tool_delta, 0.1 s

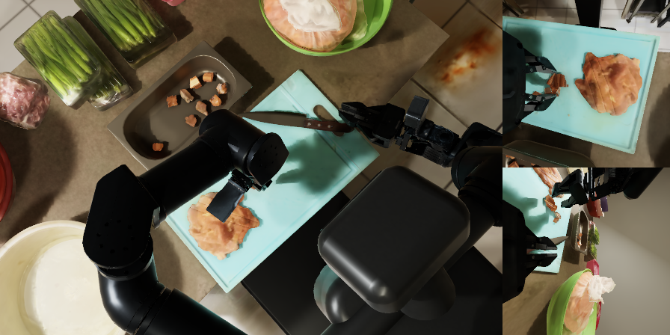R 217 880 268, -85 28 44, 47 6 88, 8. L 3 950 127, -1 100 0, -79 -1 61, 45. Camera 1012, 0 99 16, 100 0 0

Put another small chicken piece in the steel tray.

R500500500500500500501 L496492502500500502501
